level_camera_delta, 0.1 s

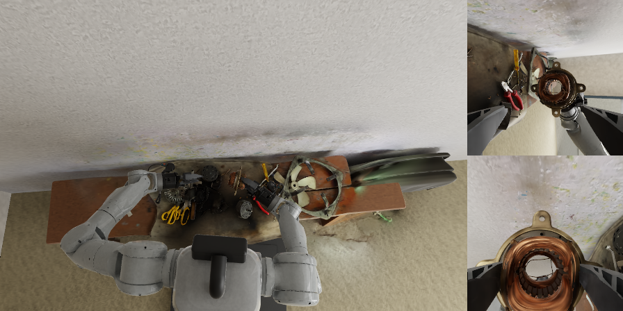R 53 1249 289, -81 0 59, -2 100 -2, 74. L -146 1211 293, 92 36 16, 37 -93 -4, 78. Camera 1494, 1 95 32, 100 -1 0

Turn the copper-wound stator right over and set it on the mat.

R500500502499497491460 L500500500500500500501
